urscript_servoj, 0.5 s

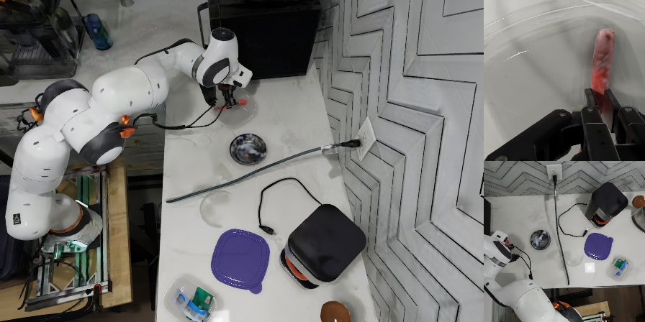R joints 1 34 33 -88 -21 118 30, 621 318 19, -1 0 -100, -13 99 0, 12. Camera 528 -435 1006, 8 45 -89, 98 -21 -1
servoj([0.0095, 0.5979, 0.5828, -1.5316, -0.3692, 2.0582, 0.5322])
rq_move(219)

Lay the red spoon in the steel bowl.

servoj([-0.1025, 0.4350, 0.6198, -1.5999, -0.2901, 2.0498, 0.3379])
rq_move(255)
